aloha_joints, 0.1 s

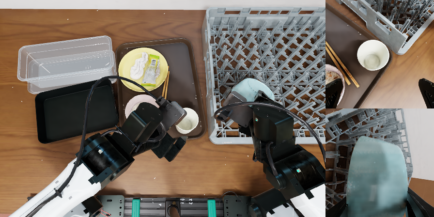R joints 24 49 37 -27 28 -55, 280 -217 205, 82 -16 -55, 48 -35 81, 49. L joints -45 63 45 -29 9 -4, 212 9 181, 39 -58 -71, -73 -67 15, 91. Camera 62 33 786, 32 0 -95, 0 -100 0
[-0.789, 1.099, 0.786, -0.500, 0.159, -0.071, 1.00, 0.422, 0.848, 0.643, -0.475, 0.484, -0.958, 0.54]

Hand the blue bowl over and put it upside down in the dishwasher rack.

[-0.843, 1.216, 0.732, -0.417, 0.012, -0.017, 1.00, 0.396, 0.750, 0.514, -0.366, 0.536, -1.155, 0.08]
